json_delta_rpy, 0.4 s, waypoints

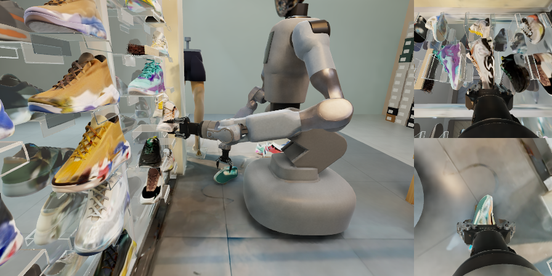R 287 -377 79, 8 1 -100, 85 -53 6, 103. L 587 241 597, 93 -37 -2, -2 2 -100, 34. Camera 391 1147 831, 1 -95 -30, -100 -2 0

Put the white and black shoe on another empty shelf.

{"right": {"position": {"x": -0.8, "y": -3.9, "z": -31.4}, "rotation": {"roll": -0.3, "pitch": 0.8, "yaw": -0.2}}, "left": {"position": {"x": 68.6, "y": 0.9, "z": -0.8}, "rotation": {"roll": 0.1, "pitch": -0.1, "yaw": 0.1}, "grip": 0.00}}
